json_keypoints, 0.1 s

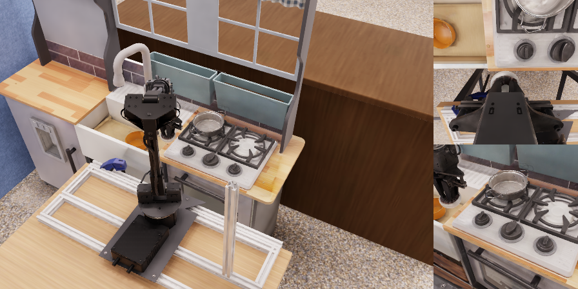R 213 108 100, -1 0 -100, -3 -100 0, 12. Camera -512 -405 905, 64 31 -70, 45 -89 1
{"arm": {"points": [213.7, 108.0, 220.3, 213.1, 123.7, 100.3, 212.1, 91.3, 100.4]}}

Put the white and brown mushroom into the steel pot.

{"arm": {"points": [213.8, 107.5, 222.6, 213.8, 117.0, 102.5, 213.2, 97.0, 102.6]}}
